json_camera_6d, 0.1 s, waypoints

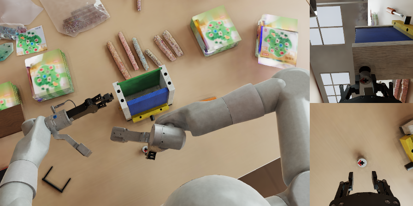R -20 153 1048, -21 25 95, 13 -95 28, 38. L -161 -14 1015, 89 -44 13, 0 29 96, 24. Camera 1126, 0 -28 -96
{"right": {"position": [-0.020, 0.153, 1.048], "rotation": [-0.969, -0.179, -0.171, 0.127, -0.952, 0.279], "gripper": 0.038}, "left": {"position": [-0.161, -0.014, 1.015], "rotation": [0.459, 0.851, -0.255, 0.000, 0.287, 0.958], "gripper": 0.024}}

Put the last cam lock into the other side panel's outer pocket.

{"right": {"position": [-0.020, 0.153, 1.048], "rotation": [-0.969, -0.183, -0.167, 0.132, -0.952, 0.277], "gripper": 0.039}, "left": {"position": [-0.161, -0.014, 1.015], "rotation": [0.460, 0.850, -0.257, 0.003, 0.289, 0.957], "gripper": 0.000}}
